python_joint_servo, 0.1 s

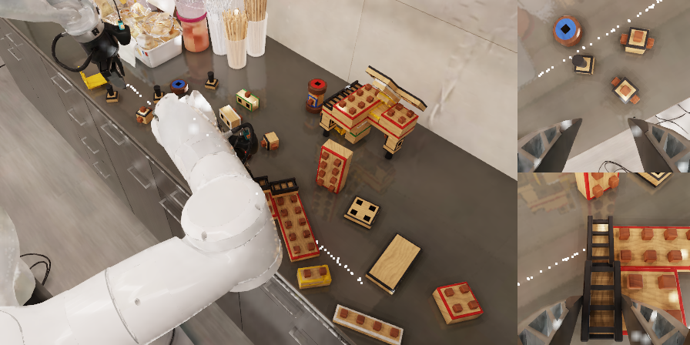R joints 8 -76 -19 -87 162 -17 -80, 503 -33 65, 43 -24 -87, -50 -87 0, 30. L joints -66 -46 92 -94 -100 41 -25, 450 409 130, 26 1 -97, -46 -88 -13, 43. Camera 133 -458 807, 42 46 -78, 74 -67 0
right.servo_j([0.146, -1.334, -0.330, -1.526, 2.832, -0.292, -1.393])
right.gripper.move(0.030)
left.servo_j([-1.145, -0.803, 1.610, -1.634, -1.737, 0.708, -0.430])
left.gripper.move(0.043)

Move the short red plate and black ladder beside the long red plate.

right.servo_j([0.138, -1.338, -0.339, -1.520, 2.821, -0.293, -1.382])
right.gripper.move(0.000)
left.gripper.move(0.044)
